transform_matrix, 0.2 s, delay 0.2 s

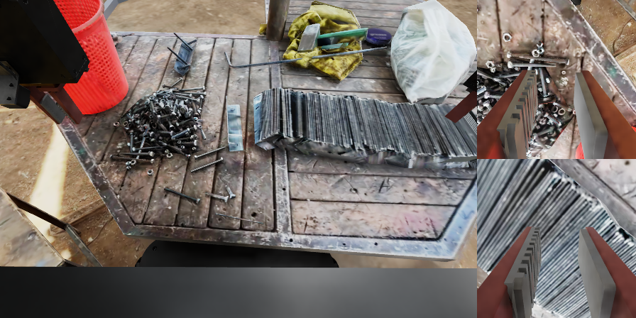R 393 -382 140, 1 1 -100, -57 82 0, 20. L 351 257 170, 0 -1 -100, 0 100 -1, 20. Base. Head 0 57. Camera 109 0 417, 55 0 -83, 0 -100 1
right matrix: -0.824 -0.567 0.007 0.393 -0.567 0.824 0.006 -0.382 -0.009 0.001 -1.000 0.140; gripper: 0.020
left matrix: -1.000 0.002 0.002 0.351 0.002 1.000 -0.012 0.257 -0.002 -0.012 -1.000 0.170; gripper: 0.020
base: 0.000 0.000 0.000
head: 0.000 1.000

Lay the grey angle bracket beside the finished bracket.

right matrix: -0.823 -0.568 0.007 0.393 -0.568 0.823 0.006 -0.382 -0.009 0.001 -1.000 0.140; gripper: 0.018
base: 0.018 0.006 -0.006
head: 0.000 0.999
